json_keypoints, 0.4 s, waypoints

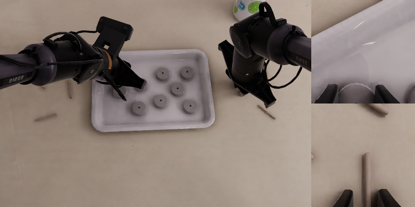R 376 -195 13, 7 -15 -99, -84 -54 3, 17. L 393 81 22, 41 -19 -89, -42 -91 0, 29. Camera 6 -1 696, 42 -1 -91, 4 -100 3
{"right": {"points": [367.8, -176.7, 131.4, 391.3, -184.7, 12.5, 360.1, -204.9, 13.5]}, "left": {"points": [344.5, 103.6, 129.5, 382.9, 58.3, 22.4, 403.6, 102.7, 22.2]}}

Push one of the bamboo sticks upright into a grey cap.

{"right": {"points": [368.1, -176.2, 126.0, 390.3, -184.6, 7.0, 359.5, -204.5, 8.3]}, "left": {"points": [345.7, 104.4, 125.2, 379.9, 53.2, 17.3, 406.6, 111.3, 17.2]}}
